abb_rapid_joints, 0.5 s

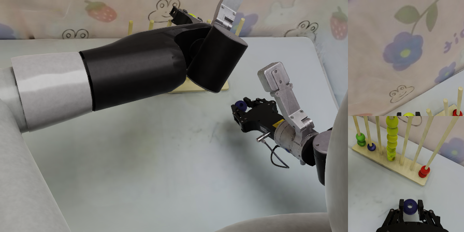R joints 25 55 -58 -122 61 30 -37, 433 -113 102, 74 30 -60, 47 -87 15, 26. L joints -76 23 86 -97 -102 32 69, 560 13 228, 81 -7 -58, -29 -91 -30, 26. Camera 0 204 860, 47 -19 -86, -9 -98 16
T_ROB_R: MoveAbsJ [24.6,55.4,-58.3,-121.7,61.0,30.4,-37.1], vmax, fine, tool0;
T_ROB_R: g_MoveTo 25.9;
T_ROB_L: MoveAbsJ [-75.8,22.6,86.3,-96.8,-102.1,31.7,68.9], vmax, fine, tool0;
T_ROB_L: g_MoveTo 26.0;

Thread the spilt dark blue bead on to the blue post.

T_ROB_R: MoveAbsJ [24.8,55.0,-58.2,-121.7,61.2,30.8,-37.5], vmax, fine, tool0;
T_ROB_R: g_MoveTo 20.0;
T_ROB_L: MoveAbsJ [-71.4,23.0,82.4,-97.2,-104.5,18.8,71.3], vmax, fine, tool0;
T_ROB_L: g_MoveTo 19.9;
